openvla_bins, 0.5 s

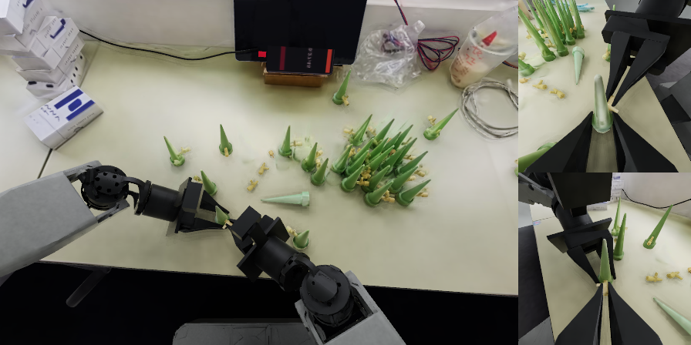R -50 101 500, -69 -33 64, 64 -69 34, 8. L -74 92 525, 85 32 42, -14 90 -41, 28. Camera 530, 0 -43 -91

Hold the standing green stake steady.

126 126 128 128 128 128 0 126 126 128 128 128 128 0
